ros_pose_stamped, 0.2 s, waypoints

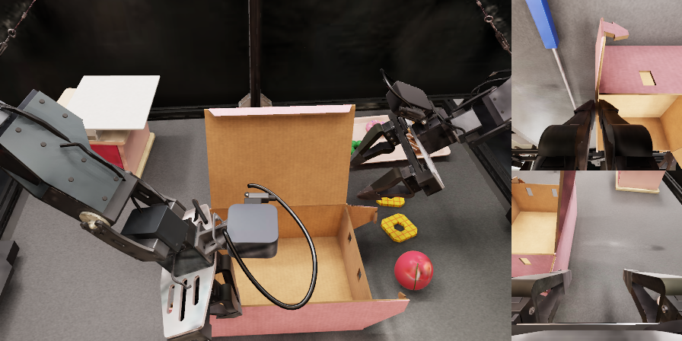R 137 -142 75, 4 80 -59, 100 -2 4, 63. L -63 60 72, -2 -51 -86, 100 -3 0, 2. Camera -314 55 530, 73 -6 -69, -8 -100 0
right_pose: {position: {x: 0.1375, y: -0.1419, z: 0.0747}, orientation: {x: -0.633, y: -0.629, z: -0.334, w: 0.303}}
right_gripper: {position: 0.0626}
left_pose: {position: {x: -0.0632, y: 0.0601, z: 0.0717}, orientation: {x: 0.692, y: 0.672, z: -0.190, w: 0.182}}
left_gripper: {position: 0.0024}

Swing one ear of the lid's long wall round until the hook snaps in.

right_pose: {position: {x: 0.1099, y: -0.1464, z: 0.0616}, orientation: {x: -0.646, y: -0.624, z: -0.315, w: 0.306}}
right_gripper: {position: 0.0630}
left_pose: {position: {x: -0.0633, y: 0.0601, z: 0.0717}, orientation: {x: 0.692, y: 0.672, z: -0.190, w: 0.182}}
left_gripper: {position: 0.0000}
